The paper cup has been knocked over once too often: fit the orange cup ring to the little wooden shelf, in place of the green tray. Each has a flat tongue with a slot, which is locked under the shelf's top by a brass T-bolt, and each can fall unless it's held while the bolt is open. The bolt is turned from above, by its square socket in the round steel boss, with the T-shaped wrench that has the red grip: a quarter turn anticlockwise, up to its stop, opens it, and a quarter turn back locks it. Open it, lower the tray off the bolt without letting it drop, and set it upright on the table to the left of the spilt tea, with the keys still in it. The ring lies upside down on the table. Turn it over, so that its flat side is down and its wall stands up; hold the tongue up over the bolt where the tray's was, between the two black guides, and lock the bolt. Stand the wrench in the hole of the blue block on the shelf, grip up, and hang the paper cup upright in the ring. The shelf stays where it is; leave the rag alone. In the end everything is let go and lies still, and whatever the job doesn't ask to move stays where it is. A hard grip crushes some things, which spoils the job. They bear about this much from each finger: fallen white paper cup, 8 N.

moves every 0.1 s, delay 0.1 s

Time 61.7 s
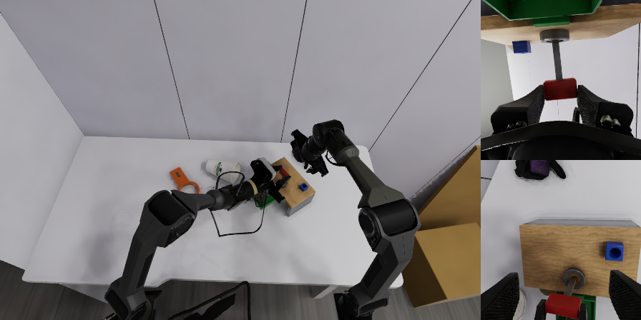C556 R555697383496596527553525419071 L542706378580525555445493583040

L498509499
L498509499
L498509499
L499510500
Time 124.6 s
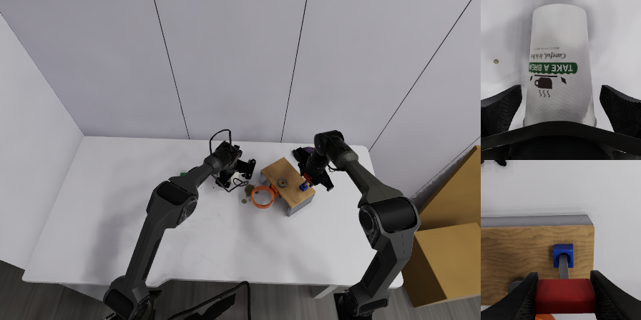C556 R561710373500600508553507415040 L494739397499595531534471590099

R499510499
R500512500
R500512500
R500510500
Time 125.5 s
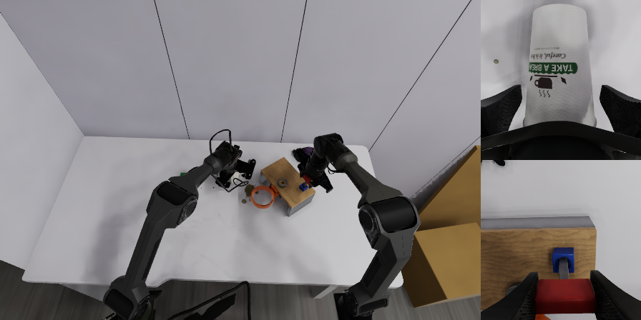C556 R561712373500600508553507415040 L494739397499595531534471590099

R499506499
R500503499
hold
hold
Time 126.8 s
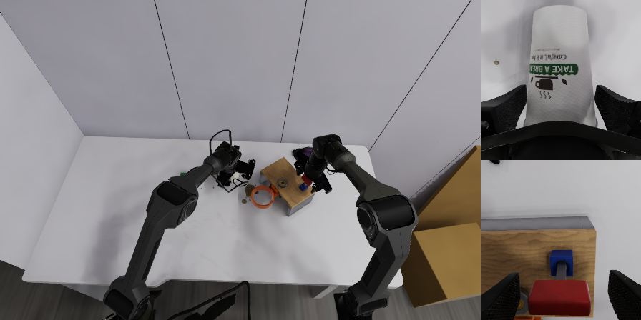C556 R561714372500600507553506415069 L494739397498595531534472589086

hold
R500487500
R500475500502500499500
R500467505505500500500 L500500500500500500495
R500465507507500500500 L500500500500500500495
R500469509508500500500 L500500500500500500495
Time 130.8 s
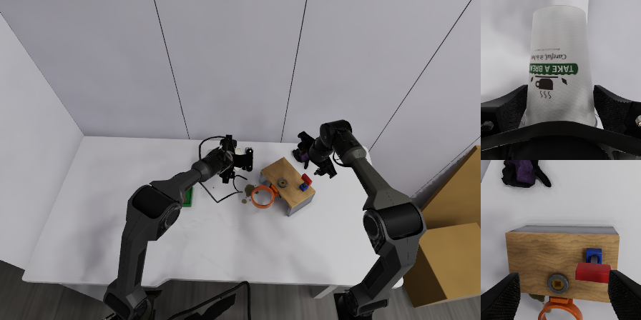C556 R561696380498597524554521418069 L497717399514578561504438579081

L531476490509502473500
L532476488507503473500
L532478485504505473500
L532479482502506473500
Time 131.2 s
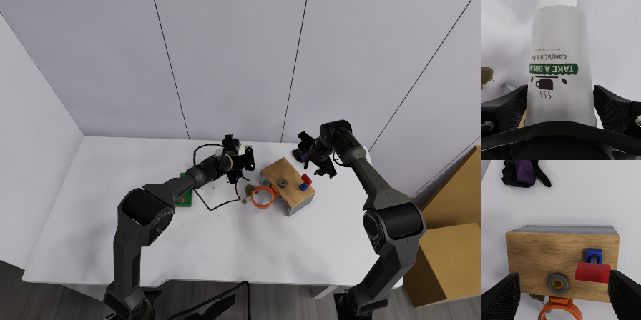C556 R561696380498597524554521418069 L505710397534565568487432572081

L532480479499507472500
L531482477496508472500
L528484476494509475500
L524486476493509477500
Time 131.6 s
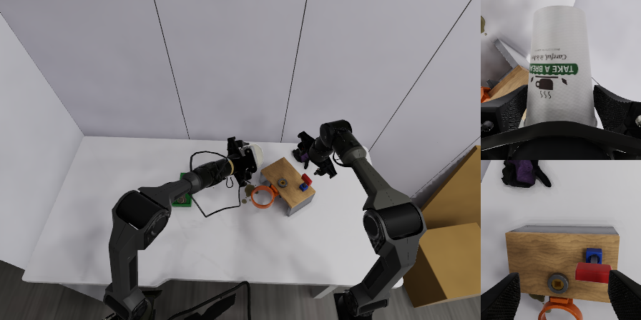C556 R561696380498597524554521418069 L514704392555553565473438574081

L521489474490509477500
L520490472489510477500
L519491470487511478500
L518491469485511479500
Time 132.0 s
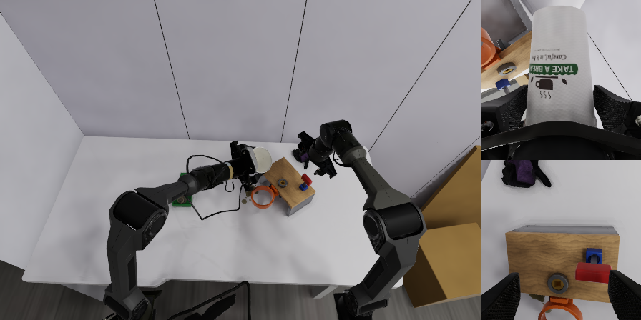C556 R561696380498597524554521418069 L520701385572543555467453581081

L515492467483512480500
L513493466482512481500
L509496475487509487500
L507497477488509489500
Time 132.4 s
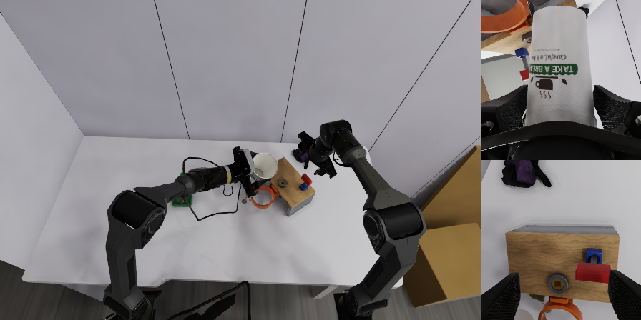C556 R561696380498597524554521418069 L524698376585535540468473591081

L505499478488508490500
L504500477487508491500
L503502481489506493500
L503506485491505495500
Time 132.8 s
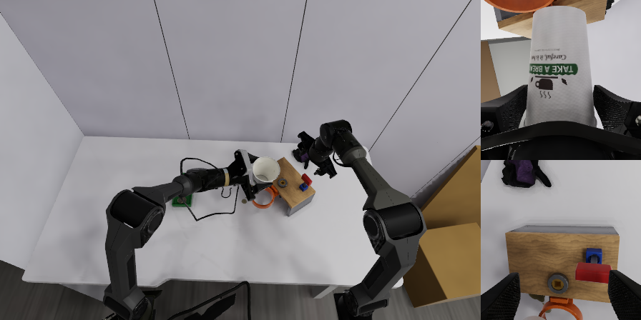C556 R561696380498597524554521418069 L526696371590530530473485595081

L502509488493504496500
L502511488493504496500
L502514488493504496500
L502514488492504496500
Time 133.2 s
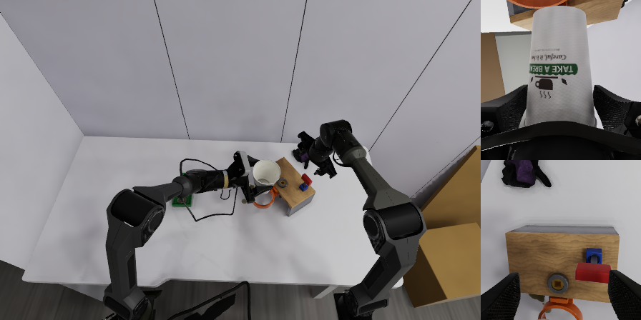C556 R561696380498597524554521418069 L526696368593528526476491597081

L501512490493503497500
L501509493494502497500
L501507494495502498500
L501507495496502499500
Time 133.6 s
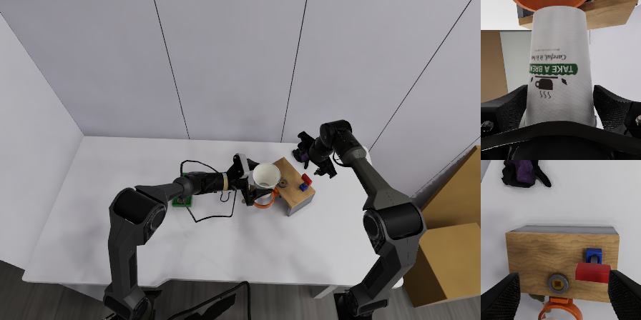C556 R561696380498597524554521418069 L526698367594527522478495597081

L500506495496501499500
L501506495497501499500
L501505496
L500504498
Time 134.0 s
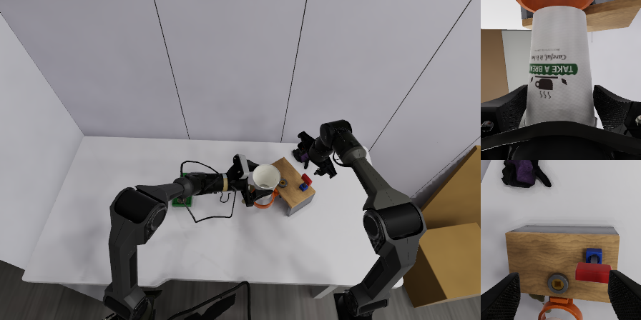C556 R561696380498597524554521418069 L527699366594527521479497598081

hold
hold
hold
hold
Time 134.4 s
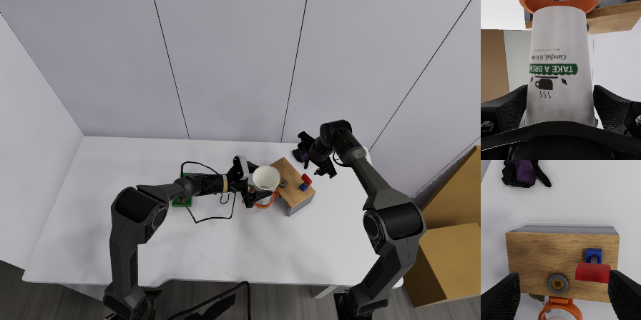C556 R561696380498597524554521418069 L527700365594527520480498598081

hold
L500509501
L500519502500500501500
L500531501
L499538501
L499534500
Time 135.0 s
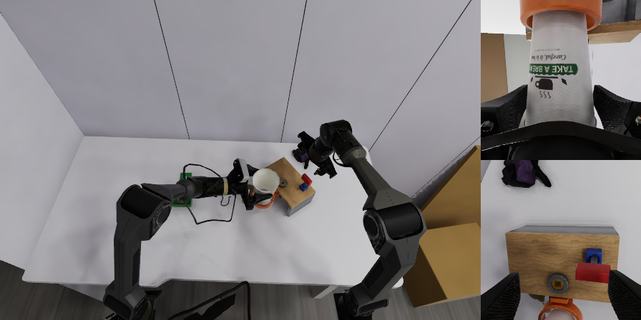C556 R561696380498597524554521418069 L527707365594528520479500598081

L500529501
L500520501
L500515501
L501508500
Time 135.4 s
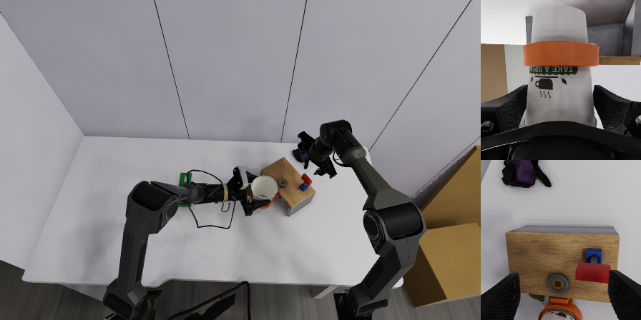C556 R561696380498597524554521418069 L526716365594528520479500598081

L501504500
L500501500501500500519
L500501501501500501520
L500501501501500501511
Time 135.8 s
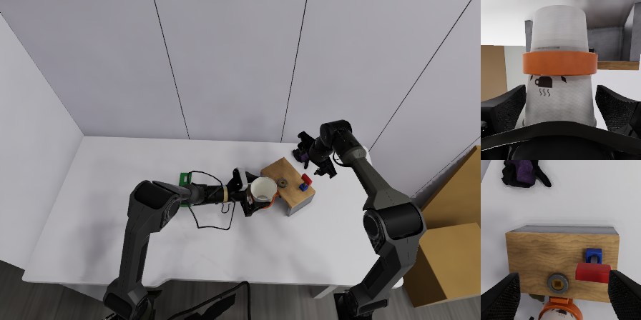C556 R561696380498597524554521418069 L526718366594527521479500598093

hold
hold
hold
hold
L490496498500500505500
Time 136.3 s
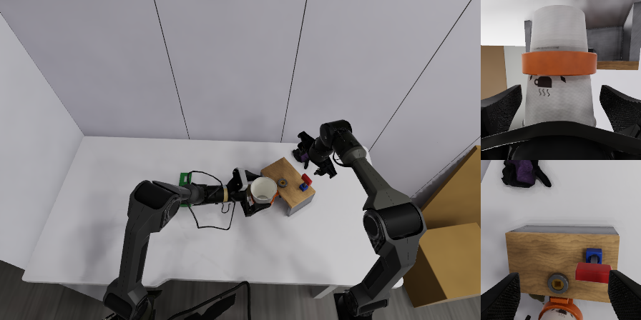C556 R561696380498597524554521418069 L526718366594527521479500598099

L480490495498500510500
L472485492497500513500
L471482493497500513500
L474484493497500511500
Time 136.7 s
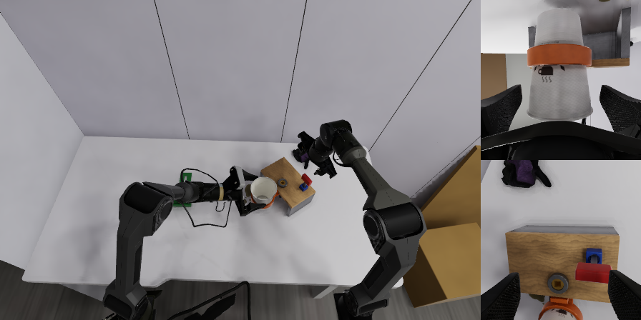C556 R561696380498597524554521418069 L521715365591537520479498598099

L480488494497500509500
L478486493498500506500
L474482492499500504500
L480485493
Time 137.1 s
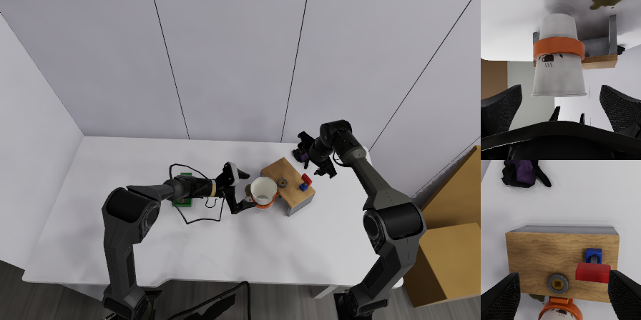C556 R561696380498597524554521418069 L513711363587546519479498598099

L489490496
L497494496
L500495496
L500495496
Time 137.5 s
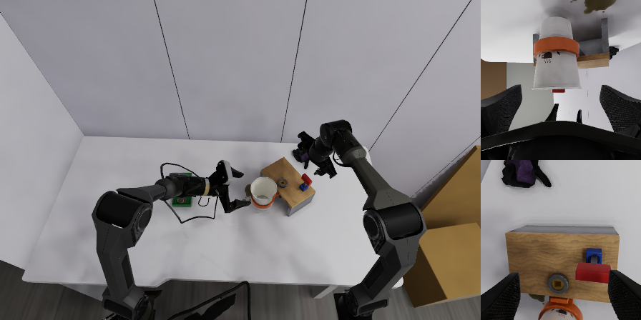C556 R561696380498597524554521418069 L509709363586547520478498598099

L500495496
L501496497
L501497498
hold
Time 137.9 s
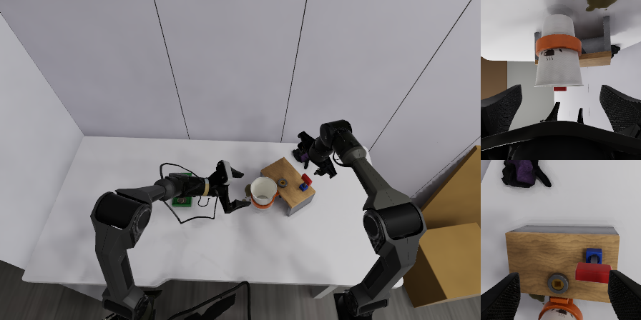C556 R561696380498597524554521418069 L509708362586547520479498598099

hold
hold
hold
hold
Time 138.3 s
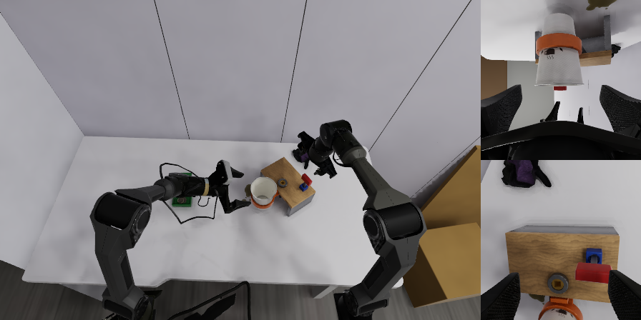C556 R561696380498597524554521418069 L509708362586547519479498598099

hold
hold
hold
hold
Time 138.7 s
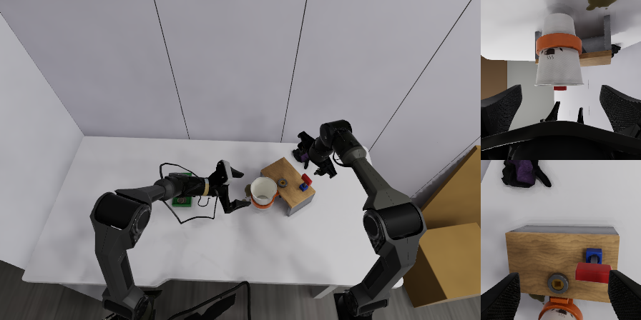C556 R561696380498597524554521418069 L509708362586547519479498598099

hold
hold
hold
hold
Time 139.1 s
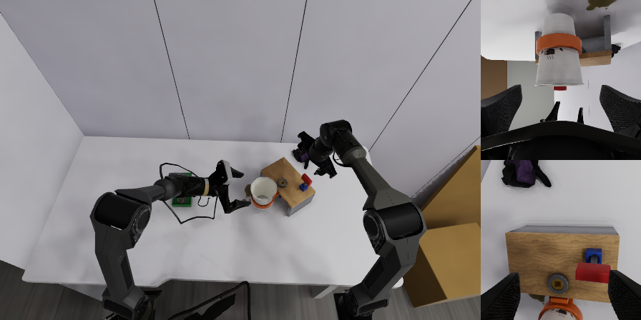C556 R561696380498597524554521418069 L509708362586547519479498598099

hold
hold
hold
hold
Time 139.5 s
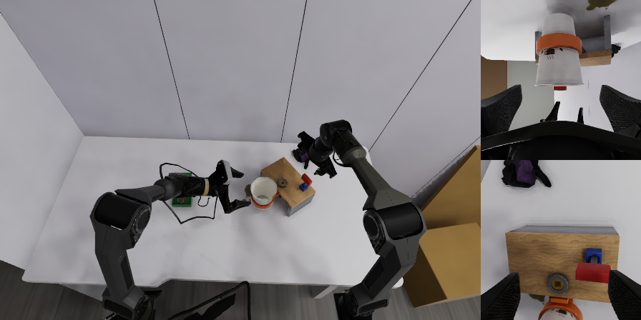C556 R561696380498597524554521418069 L509708362586547519479498598099

done
